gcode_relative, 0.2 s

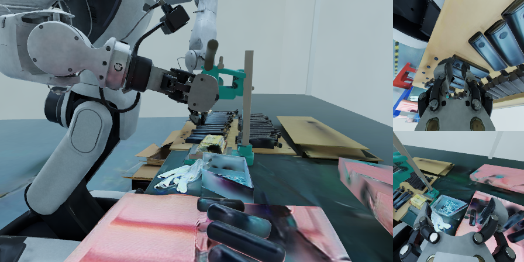R 352 -441 216, 88 38 -28, 39 -92 -1, 120. L 276 126 35, 0 0 -100, 77 63 -1, 18. Camera 390 -927 268, -12 96 -25, 99 12 0

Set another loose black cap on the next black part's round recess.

T2 G91 G1 X-6.4 Y-4.7 Z5.2 A0.0 B0.0 C0.2 S17.6
